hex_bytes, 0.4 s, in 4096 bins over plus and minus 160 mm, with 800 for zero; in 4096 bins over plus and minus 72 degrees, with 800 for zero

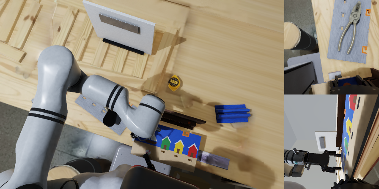R 15 744 -72, -41 0 91, 2 100 1, 5. L -17 724 38, -10 99 -4, 46 8 88, 54. Camera 794, 0 97 22, 100 0 0

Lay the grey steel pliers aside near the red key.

7FD8067FB800800800FFFA4D8768517D782A87C27C
